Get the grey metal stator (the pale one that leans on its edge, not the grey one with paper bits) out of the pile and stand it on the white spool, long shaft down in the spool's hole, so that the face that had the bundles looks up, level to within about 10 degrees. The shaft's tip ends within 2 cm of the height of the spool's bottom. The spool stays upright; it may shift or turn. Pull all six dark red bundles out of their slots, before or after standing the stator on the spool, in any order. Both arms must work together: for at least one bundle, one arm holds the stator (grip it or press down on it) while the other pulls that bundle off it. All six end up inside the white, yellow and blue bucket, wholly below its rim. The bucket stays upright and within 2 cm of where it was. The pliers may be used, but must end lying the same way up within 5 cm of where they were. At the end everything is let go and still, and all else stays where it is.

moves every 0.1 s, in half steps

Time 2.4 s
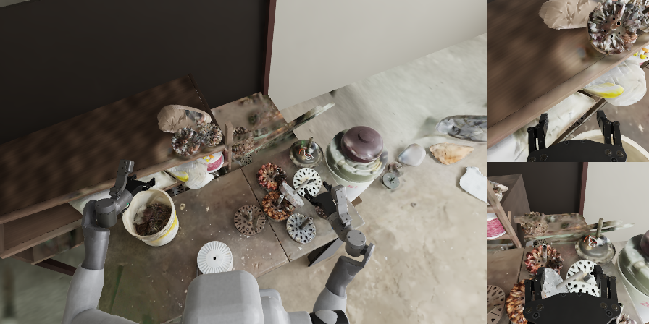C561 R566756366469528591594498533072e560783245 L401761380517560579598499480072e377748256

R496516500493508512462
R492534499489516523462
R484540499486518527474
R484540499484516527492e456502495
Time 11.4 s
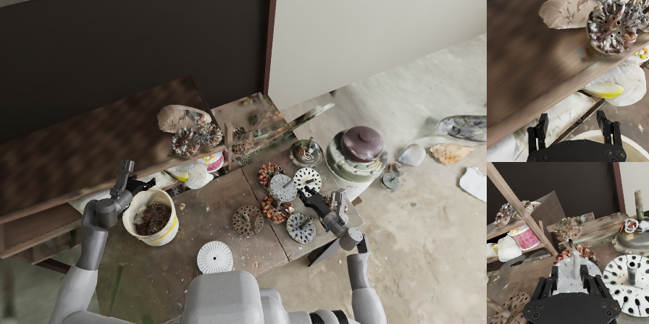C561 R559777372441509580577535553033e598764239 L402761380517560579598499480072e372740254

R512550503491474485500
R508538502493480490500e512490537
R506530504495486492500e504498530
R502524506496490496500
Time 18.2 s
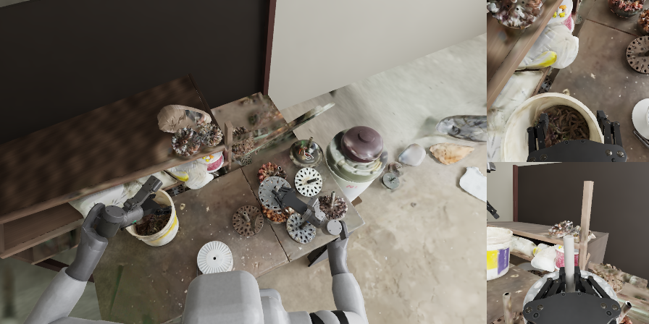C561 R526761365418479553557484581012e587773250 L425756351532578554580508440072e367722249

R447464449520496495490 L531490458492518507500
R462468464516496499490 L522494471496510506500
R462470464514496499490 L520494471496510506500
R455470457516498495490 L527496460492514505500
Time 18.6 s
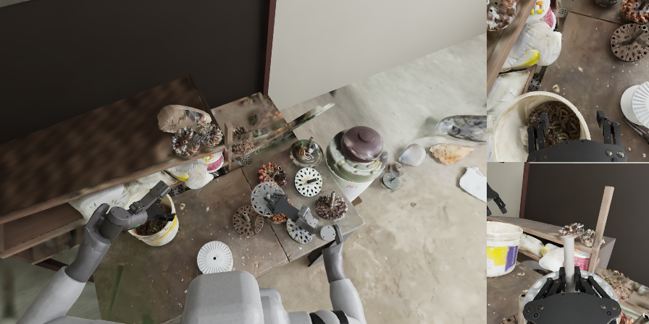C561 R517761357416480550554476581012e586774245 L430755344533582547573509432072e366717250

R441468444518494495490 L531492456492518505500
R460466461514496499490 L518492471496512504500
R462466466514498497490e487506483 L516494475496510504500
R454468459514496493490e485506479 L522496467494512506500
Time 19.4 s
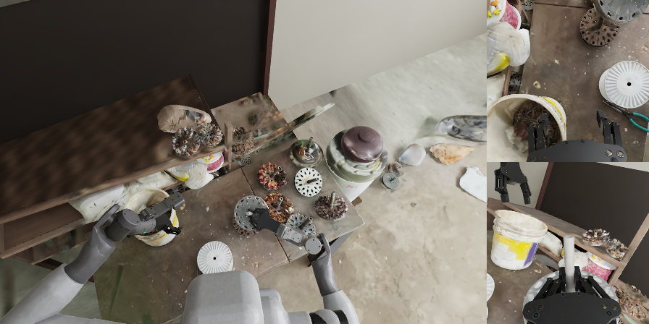C561 R499762341410488543544459580012e583775237 L439753332533588534559509420072e367704251

R441474446517494491490 L524496467494512504500
R460470463512496497490 L517498477496508502500
R462474464512494499490 L517498479496508502500
R455482457516494493490 L520498475494510502500
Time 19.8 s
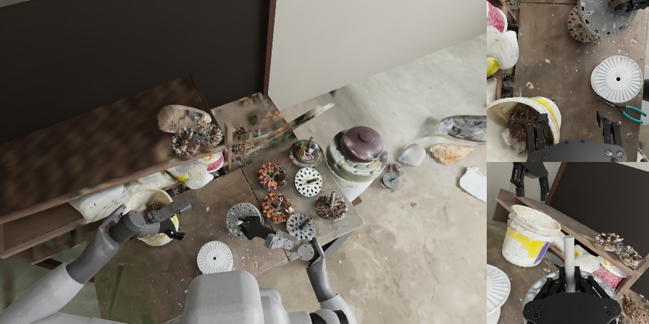C561 R490764333408494539537451579012e583774234 L443752327532590529553509416072e368699252

R441484446517492491490 L522496471494510502500
R460472463514494499490 L513498481496506500500
R462476466514496499490 L513500481496506502500
R454486459518494495490 L517500479494508502500e508470501
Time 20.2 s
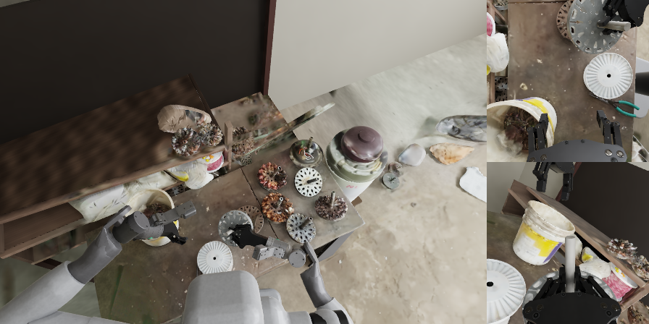C561 R482767325406499535529443577012e582775232 L446751323531592525548508413072e369695253

R441488446518490493490 L520498475494510502500
R460478463514494499490 L511498483496506500500
R462476468518496501490e481506489 L511498483496504500500
R454486461524494498490 L515498481494506502500e510466497
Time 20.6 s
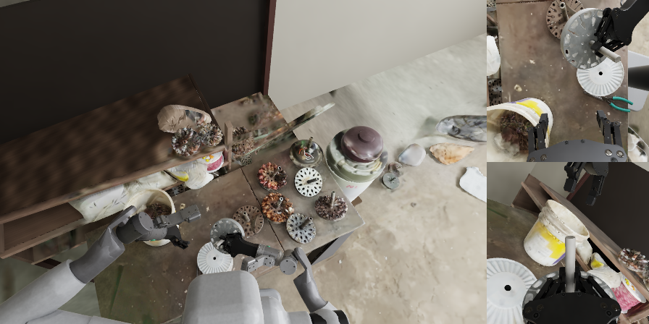C561 R473771318405504531521434572012e580775230 L449751319531593521543506410072e371691253

R445490448524490498490 L517498477494508502500e514458495
R464480468518494503490 L507498486
R471476476524496504490 L511498483496504500500
R469484476536496498490 L520498475494508502500
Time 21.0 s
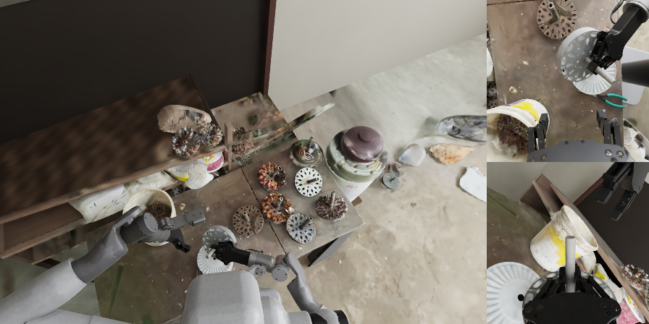C561 R466774311404505528514422561012e577776229 L451750316529594517539505408072e373685254

R477482481557494494490 L522498473494510502500
R491480491571496488490 L520496475496510502500e514468497
R500476502587498481490 L517496477496508502500e514468495
R500472502602498478490 L513498479496506502500
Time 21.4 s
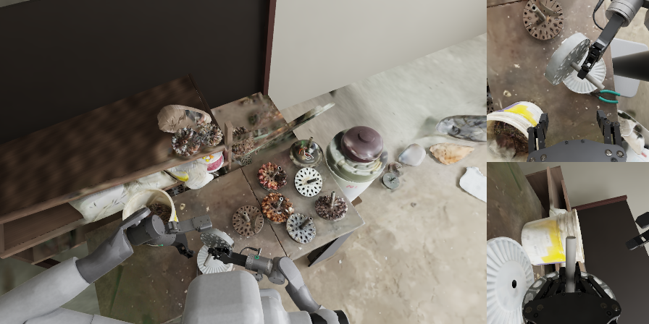C561 R465777310404507528497401512012e579775230 L455749312527595513532504405072e376680255

R496460498607494481490 L513498481494506500500
R494456494609492481490 L515498481494506500500
R494458494610494479490 L513498485496504500500
R494460494601494480490 L511498487496504500500
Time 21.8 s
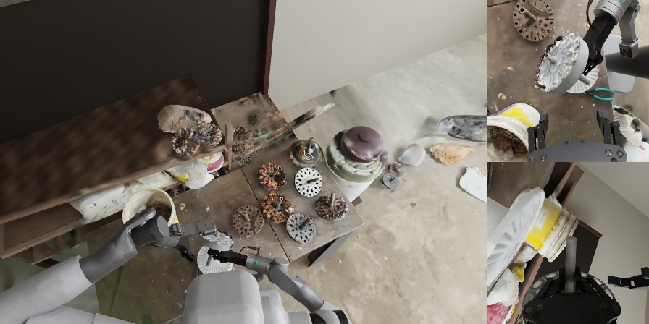C561 R465776310404506528478423440012e585773235 L457749308526596509528502404072e378677256

R494460494565494492490 L507498490
R494462494569494490490 L506498492498502498500e508484495
R496464500595496482490 L509498489498502498500e510482495
R494462496565496492490 L507500490
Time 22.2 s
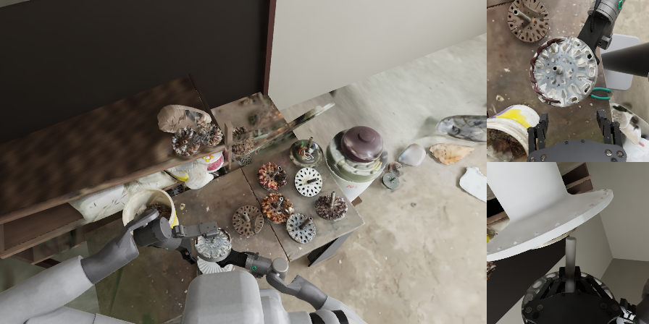C561 R465776310404506528472467410012e592769242 L459749307525596508526501403072e379675256

R494462494552496495490e537474552 L506500492496502500500
R496466498569496490490e581418645 L507498490
R496466496548494495490 L506498494
R498470496522494499490e524464558 L504498498
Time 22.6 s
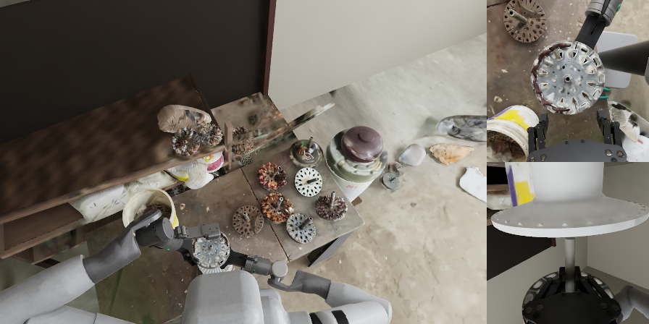C561 R465775309404504527473498404012e601760258 L459748306524597507524501403072e380673256

R496472500508498504490
R496468500504498506490
R496468500504500506490
R496468500506500506490
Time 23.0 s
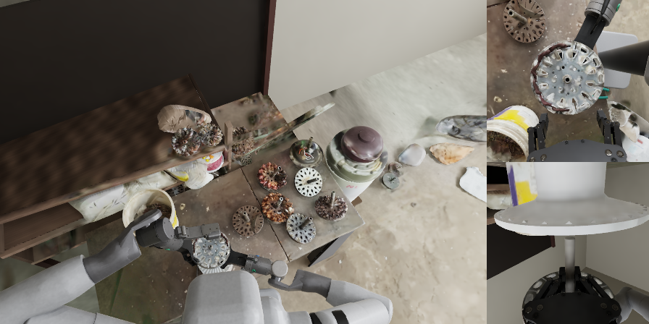C561 R465774309404504527473499404012e602759259 L460748305525597506524500403072e380673256

R496474500504500506490
R498484500
R498492500
R500494500
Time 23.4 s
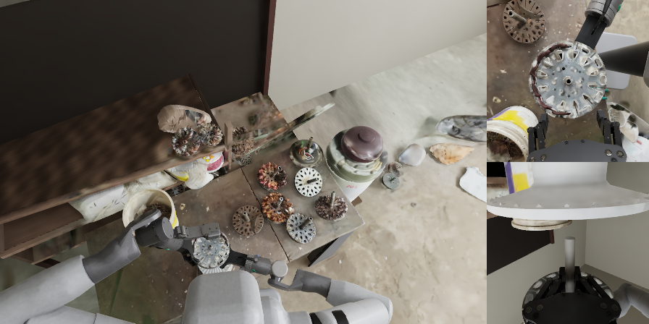C561 R464772309404502527473499404012e602759260 L460748305525597506525500403072e380673256

hold
hold
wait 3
R504528496497500488490 L526510508497502510460
R510556495494500474490 L551520517493502518460
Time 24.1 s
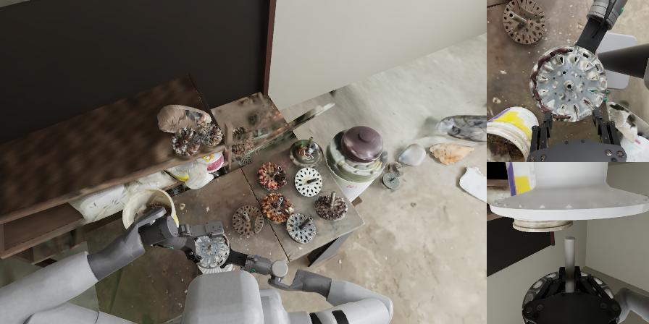C561 R465774309404507527473500404012e602759260 L463749307522597505525499403051e385670260

R508548495493498480490e514476525 L537518512495502514472
R504532496498498494490e508482529 L525530510495502516491e578450539
R500532498 L530546508491502523500e609440549
R502552500 L518556507492502526500
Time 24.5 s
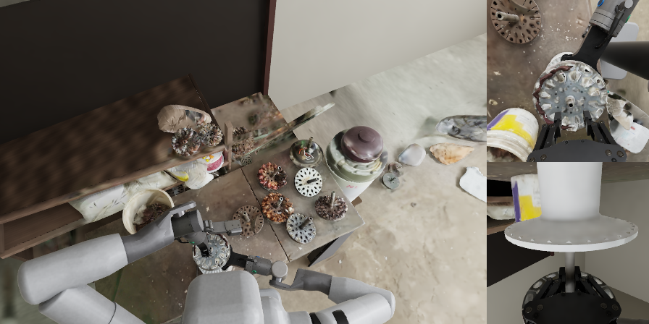C561 R466781309404512527473500404012e603756264 L470756309509600500524498403033e401660270

R500548498 L508554502493500518500
R498530496e498490524 L502536496495500512500
R500516498e502484528 L500530498498502506500e540484507
R502508500 L500528498e532486502
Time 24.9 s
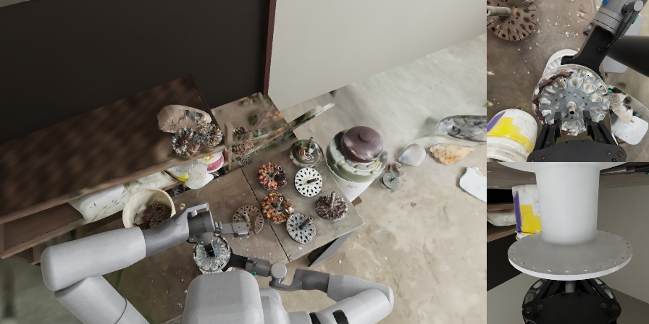C561 R465785309404512527473499404012e603755267 L471764309504600498524497403033e410658275

R502508500 L494526498498500504500
R502508500 L498520496
R502506500e503484522 L500518496
R502508500e504482528 L500516496
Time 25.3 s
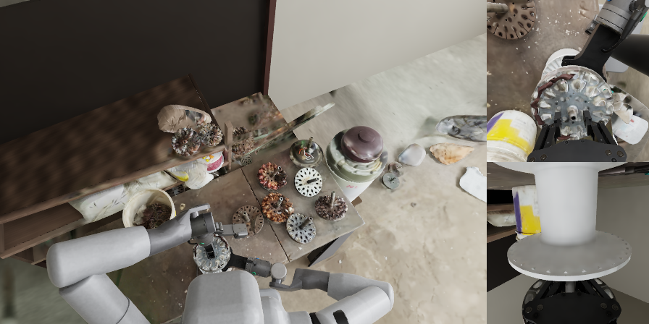C561 R465786308404512527473499404012e603754269 L471767309503600497525497403033e413658276

R502506500 L498516496
L498518496
L500518496
Re502482524 L500514494
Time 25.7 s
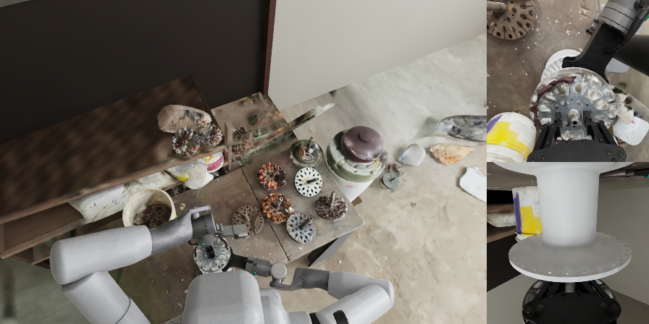C561 R466786308404513526473499404012e603753270 L471770309503600497525497403033e413658278

Re502482524 L498508494
L498504496
L498502496
hold
hold
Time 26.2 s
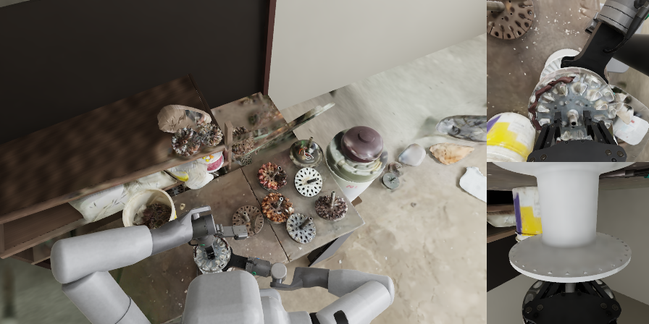C561 R466786308404513526473500404012e603752273 L470770309502600497524496403033e414659278

hold
hold
hold
hold
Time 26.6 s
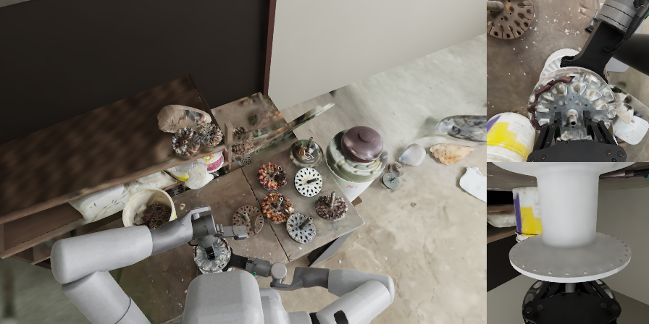C561 R466786308404513526473500404012e603751273 L470770309502600497524496403033e414659278

L500500500500500502468
L500500500500500502468
L502500500500500500480
L502500500500500500487
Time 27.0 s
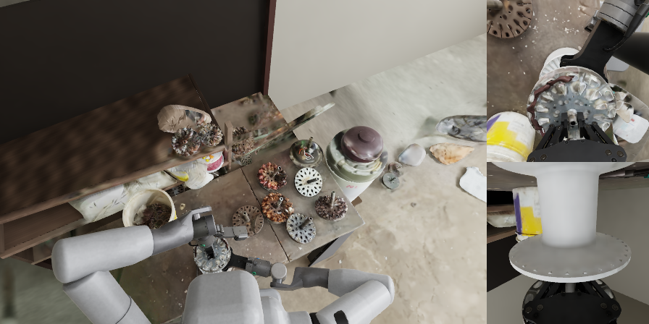C561 R466786308404513526473500404012e603751273 L470771308501600497524496403014e414658278

L502500500500500500487
L502500500500500500487
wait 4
R500500500500500500521
R500500500500500500521
R502506500498500496517
R506522500496502494500 L500496506
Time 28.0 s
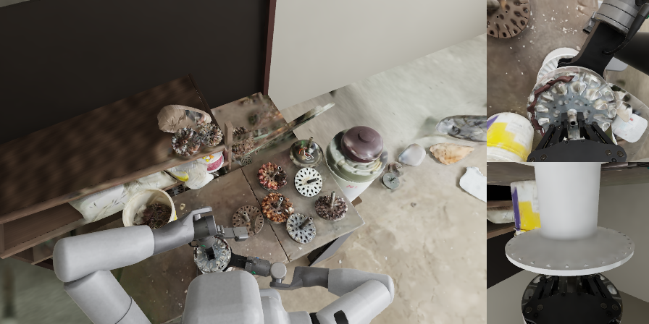C561 R465784309404511526473500404031e603751273 L470771308501600496524496403014e414659279

R504516500 L500496506
R504514498 L500496504
R502510498 L500496504
R529502490 L500498502
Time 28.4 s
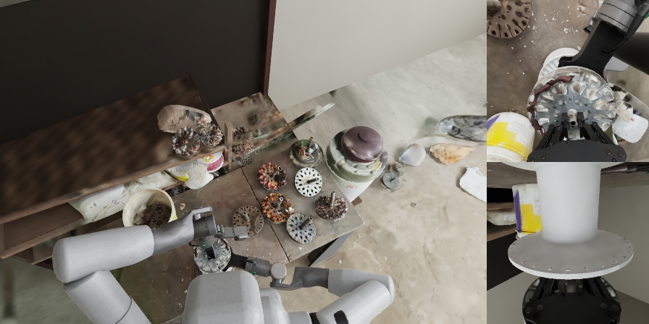C561 R465785309404512527473500404032e603751273 L470771308501600496524496403014e414659278

R559496484 L502498498504500500490
R573494479
R551496485 L502500496
R549496483498498496500 L500502496
